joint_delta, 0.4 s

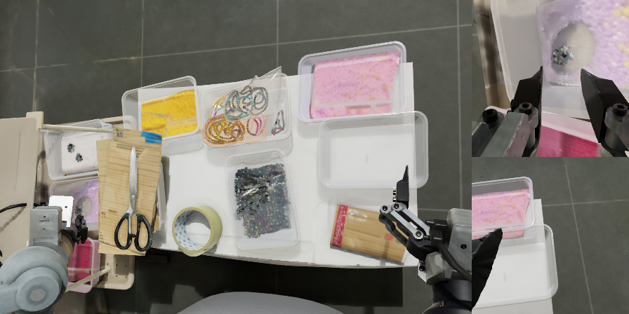R joints 24 12 -94 130 93 10 54, 454 -296 201, 79 -7 -61, -9 -100 0, 92. L joints -31 -41 118 -108 -127 6 -67, 348 426 31, 20 54 -82, -4 -83 -55, 27. Camera 448 -200 700, 4 33 -94, 1 -94 -33

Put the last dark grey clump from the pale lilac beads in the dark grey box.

R500500500500500500500501 L505500502511499498513501
